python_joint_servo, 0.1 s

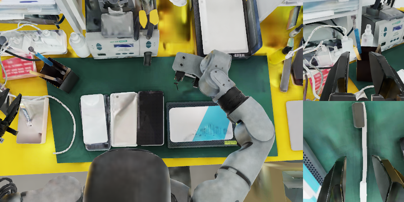R joints -71 -47 57 11 1 56 73, 307 -161 36, 1 9 -100, 95 -32 -2, 30. L joints -59 121 -123 -14 -103 -68 -41, 219 297 184, 90 -39 -18, -40 -92 -4, 25. Camera 134 -5 854, 12 -3 -99, 3 -100 3
right.servo_j([-1.232, -0.815, 0.987, 0.192, 0.011, 0.974, 1.270])
right.gripper.move(0.030)
left.servo_j([-1.031, 2.117, -2.143, -0.246, -1.798, -1.192, -0.711])
left.gripper.move(0.025)

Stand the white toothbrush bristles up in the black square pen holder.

right.servo_j([-1.286, -0.781, 1.024, 0.239, -0.006, 0.961, 1.287])
left.servo_j([-1.082, 2.145, -2.194, -0.244, -1.768, -1.184, -0.702])
left.gripper.move(0.026)
